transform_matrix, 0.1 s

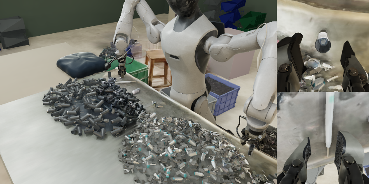R 212 -383 66, 1 0 -100, -53 -85 0, 35. L 211 574 64, -34 -3 -94, -10 99 0, 50. Camera 1087 793 761, -57 -65 -49, -75 66 0
right matrix: 0.847 -0.532 0.009 0.212 -0.532 -0.847 -0.004 -0.383 0.010 -0.001 -1.000 0.066; gripper: 0.035
left matrix: -0.937 -0.100 -0.336 0.211 -0.094 0.995 -0.033 0.574 0.338 0.001 -0.941 0.064; gripper: 0.050

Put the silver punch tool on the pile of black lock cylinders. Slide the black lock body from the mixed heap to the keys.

right matrix: 0.846 -0.534 -0.001 0.207 -0.534 -0.846 0.000 -0.384 -0.001 0.000 -1.000 0.050; gripper: 0.034
left matrix: -0.936 -0.104 -0.336 0.210 -0.098 0.995 -0.036 0.574 0.338 -0.001 -0.941 0.055; gripper: 0.049
